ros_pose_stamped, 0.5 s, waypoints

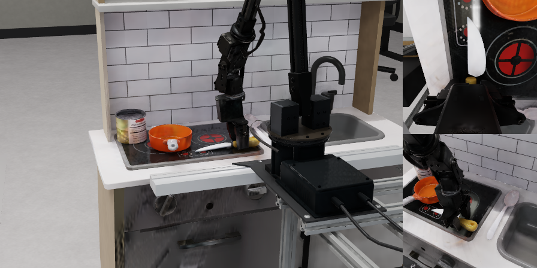R 218 19 23, 0 -12 -99, 100 -1 0, 32. Camera -727 374 414, 90 -26 -35, -28 -96 0
pose: {position: {x: 0.2182, y: 0.0190, z: 0.0233}, orientation: {x: 0.711, y: 0.701, z: -0.043, w: 0.041}}
gripper: {position: 0.0317}

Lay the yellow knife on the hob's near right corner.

pose: {position: {x: 0.2079, y: 0.0214, z: 0.0687}, orientation: {x: 0.709, y: 0.702, z: -0.046, w: 0.042}}
gripper: {position: 0.0413}
